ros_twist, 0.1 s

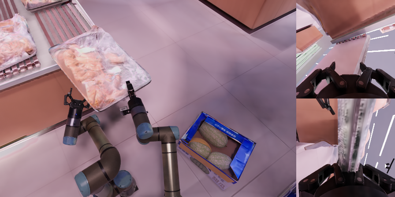R 250 589 730, 23 97 0, -6 2 100, 50. L 9 767 664, 58 66 47, -80 35 49, 87. Camera -21 -76 1600, 30 50 -82, 85 -52 -1

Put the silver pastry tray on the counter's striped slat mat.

right_twist: {linear: {x: 0.006, y: 0.002, z: -0.010}, angular: {x: -0.04, y: -0.02, z: 0.10}}
right_gripper: {position: 0.048}
left_twist: {linear: {x: 0.182, y: -0.157, z: 0.002}, angular: {x: -0.15, y: -1.11, z: -0.18}}
left_gripper: {position: 0.087}
